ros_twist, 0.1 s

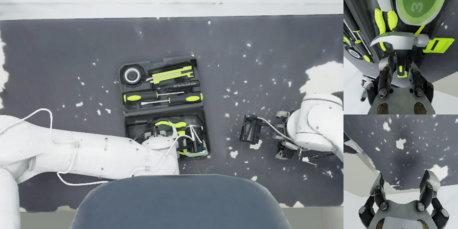R 287 -303 141, 0 0 -100, 97 -25 0, 100. L 292 27 46, 27 6 -96, -96 -10 -27, 30. Camera 183 -12 1067, 19 -1 -98, -4 -100 0

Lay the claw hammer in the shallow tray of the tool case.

right_twist: {linear: {x: 0.000, y: 0.000, z: 0.000}, angular: {x: 0.00, y: 0.00, z: 0.00}}
right_gripper: {position: 0.100}
left_twist: {linear: {x: 0.000, y: 0.000, z: 0.000}, angular: {x: 0.01, y: -0.04, z: 0.00}}
left_gripper: {position: 0.044}
